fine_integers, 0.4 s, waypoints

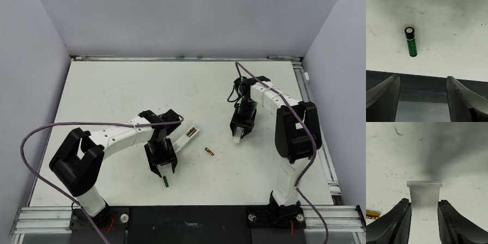R 315 -208 49, -5 0 -100, -36 -93 2, 22. L 155 78 65, -14 -10 -99, 31 -95 5, 44. Camera -159 13 945, 51 0 -86, -1 -100 -1
31499,-20758,4867,30766,-5723,-838,2242,15549,7785,6500,30235,4691,-2350,4438

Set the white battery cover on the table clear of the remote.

31744,-21822,5772,29341,-11345,-208,440,14135,9048,6010,30534,5240,-3364,4374
